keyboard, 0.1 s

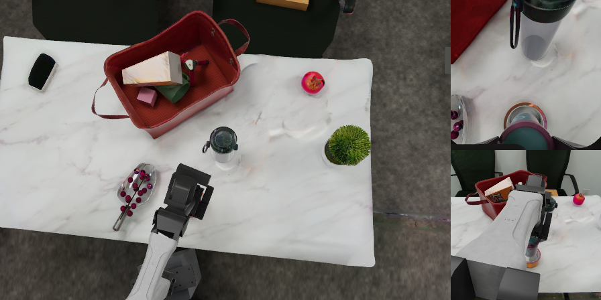R -105 1389 88, 19 87 45, 93 -1 -38, 68. Camera 1534, 0 99 17, 100 0 0

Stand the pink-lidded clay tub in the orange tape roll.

> f7 w1 x6
